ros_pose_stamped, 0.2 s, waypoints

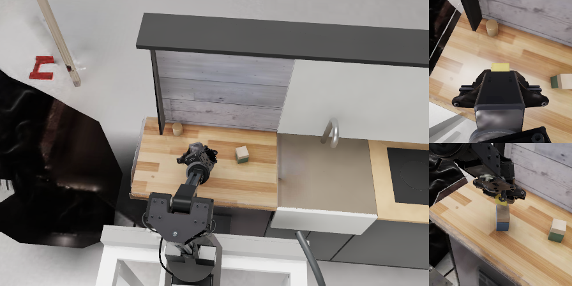R 266 16 87, 56 20 -80, 32 -95 -1, 27. Camera -239 -61 995, 51 3 -86, 6 -100 0
pose: {position: {x: 0.2663, y: 0.0157, z: 0.0869}, orientation: {x: -0.937, y: -0.149, z: -0.310, w: 0.057}}
gripper: {position: 0.0269}

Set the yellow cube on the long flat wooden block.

pose: {position: {x: 0.2652, y: 0.0111, z: 0.0793}, orientation: {x: -0.937, y: -0.142, z: -0.317, w: 0.046}}
gripper: {position: 0.0157}
